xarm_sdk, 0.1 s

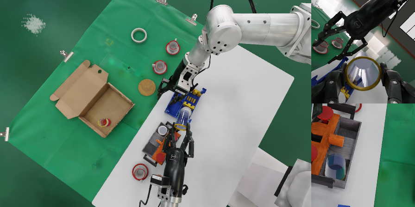R 432 -46 184, 7 51 -86, 97 16 17, 54. L 321 24 279, 37 -91 -18, -69 -40 60, 51. Camera 402 84 886, 8 -13 -99, -83 -55 0
right.set_servo_cartesian([432.3, -45.7, 184.4, 168.7, -28.9, 104.6])
right.set_gripper_position(388)
left.set_servo_cartesian([321.3, 23.9, 279.4, 106.4, -51.1, 9.0])
left.set_gripper_position(366)

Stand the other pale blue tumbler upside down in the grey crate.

right.set_servo_cartesian([432.3, -45.4, 184.6, 168.7, -28.8, 104.7])
left.set_servo_cartesian([313.5, 4.4, 291.5, 98.4, -50.5, 15.2])
left.set_gripper_position(265)
